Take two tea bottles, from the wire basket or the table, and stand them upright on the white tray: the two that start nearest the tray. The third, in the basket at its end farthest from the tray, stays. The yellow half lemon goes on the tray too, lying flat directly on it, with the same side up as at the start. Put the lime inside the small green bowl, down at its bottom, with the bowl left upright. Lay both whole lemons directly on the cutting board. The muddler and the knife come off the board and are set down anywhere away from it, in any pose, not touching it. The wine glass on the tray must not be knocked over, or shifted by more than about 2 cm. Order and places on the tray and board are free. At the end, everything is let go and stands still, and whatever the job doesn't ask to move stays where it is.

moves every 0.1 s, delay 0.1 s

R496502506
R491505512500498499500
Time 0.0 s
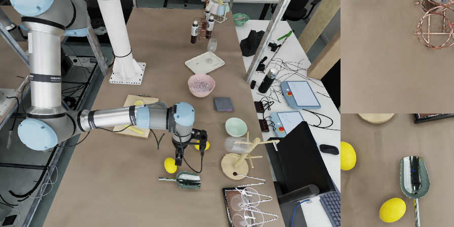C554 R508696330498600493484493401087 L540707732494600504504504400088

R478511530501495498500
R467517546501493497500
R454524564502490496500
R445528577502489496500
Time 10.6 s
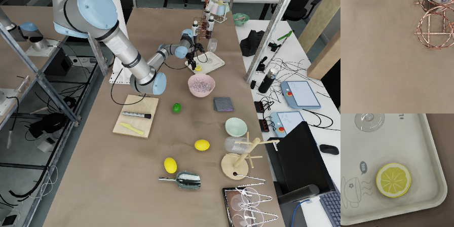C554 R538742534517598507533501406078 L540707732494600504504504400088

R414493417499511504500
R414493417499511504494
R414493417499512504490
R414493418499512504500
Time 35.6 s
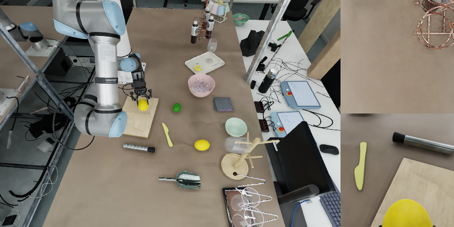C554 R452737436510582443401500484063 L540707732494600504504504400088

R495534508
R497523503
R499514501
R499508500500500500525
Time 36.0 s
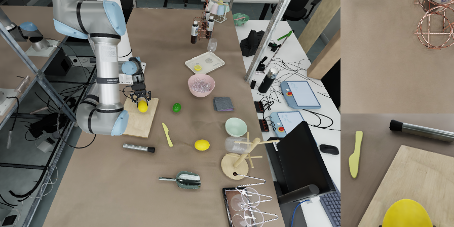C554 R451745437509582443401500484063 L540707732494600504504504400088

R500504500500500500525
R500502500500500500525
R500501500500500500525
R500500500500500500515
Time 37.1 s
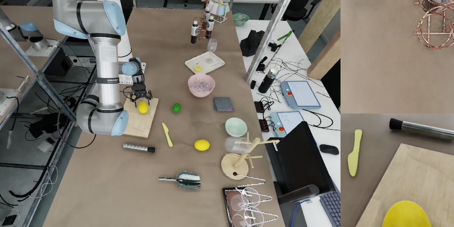C554 R451744438509582443401500484087 L540707732494600504504504400088

R516456514501501500500
R529460516502501501500
R552476520504503501500
R571490523506504501500
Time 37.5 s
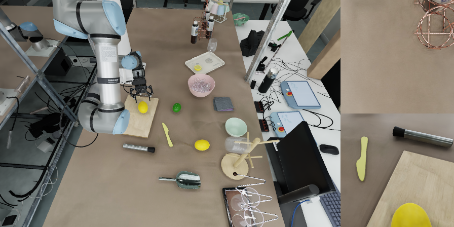C554 R455734441509582444401500485087 L540707732494600504504504400088

R587501526507505501500
R598508528508505501500
R604511529509505501500
R607513530509505501500
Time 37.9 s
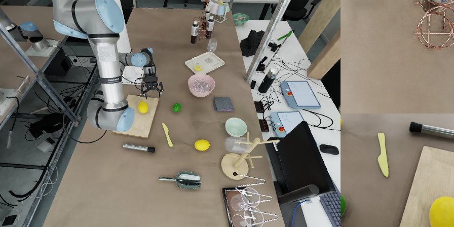C554 R472734446506585448401500488087 L540707732494600504504504400088

R603512528508505501500
R598512527508505501500
R580509521506504501500
R563507516505503500500
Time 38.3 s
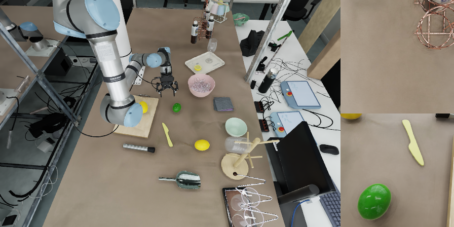C554 R499738453503589454400500493087 L540707732494600504504504400088

R541504510503502500500
R525502506
R514501503
R507500501
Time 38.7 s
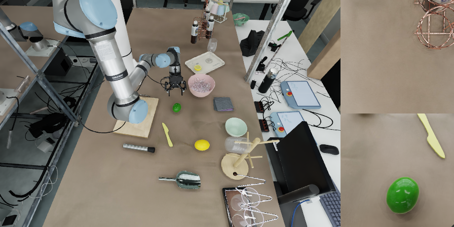C554 R509739456503590456400500494087 L540707732494600504504504400088

R504500500
R502500500
hold
hold
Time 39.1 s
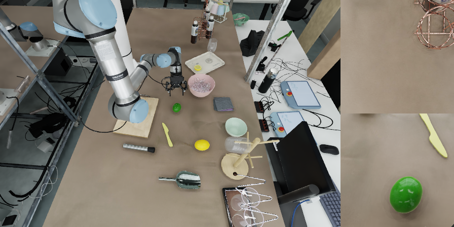C554 R510739456502590456400500495087 L540707732494600504504504400088

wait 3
R500500492
R500500485
R500506469
R501512457
R501520458
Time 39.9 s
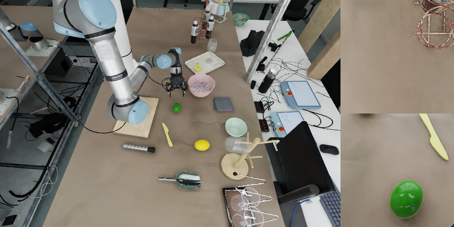C554 R510740451502590456400500495087 L540707732494600504504504400088

R501526462
R501528471
R500529477
R500526483
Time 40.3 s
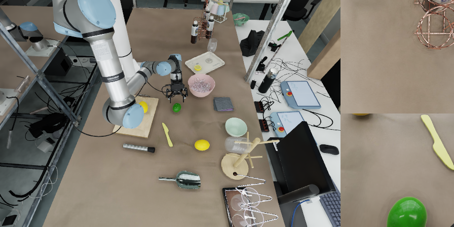C554 R510746443503590456400500495087 L540707732494600504504504400088

R500523486
R499517490
R499511494
R499507496500500500460
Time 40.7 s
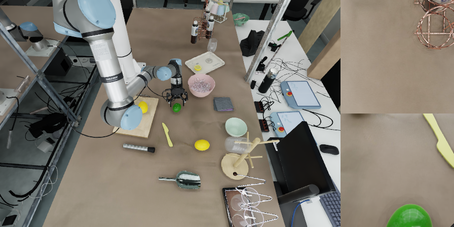C554 R510750440503590456400500495087 L540707732494600504504504400088

R499504498500500500460
R499503499500500500460
R498502499
R498501499500500500467
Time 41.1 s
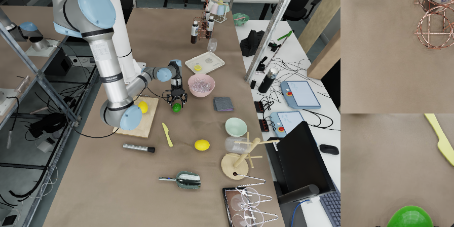C554 R511751439503590457400500495067 L540707732494600504504504400088

R498499499500500500476
R498499499500500501476
R498499500500500501476
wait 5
R499492500
R500484500
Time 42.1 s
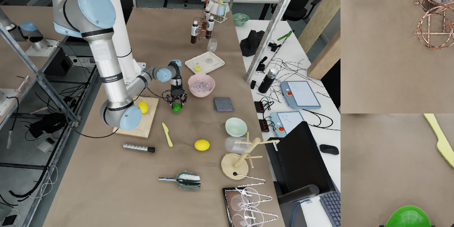C554 R510751439502590457400500495062 L540707732494600504504504400088

R502465500
R506447499
R521443495
R535443492501499500490
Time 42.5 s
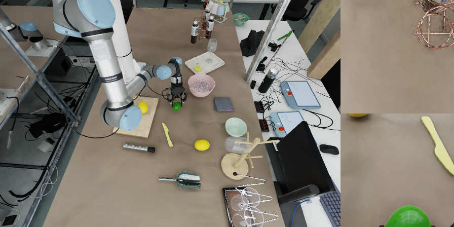C554 R511743439502590456400499495062 L540707732494600504504504400088

R559453486
R579463481501497500490
R595471477501497500490
R604477474501496500490
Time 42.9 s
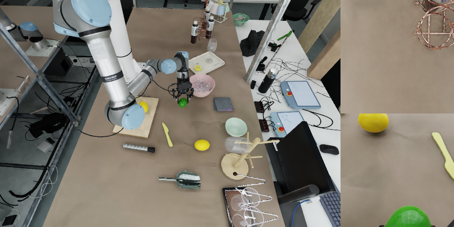C554 R525733435502590457400499493062 L540707732494600504504504400088

R609479473501496500490
R612480472501496500490
R613480471501496500490
R613480471502496500490
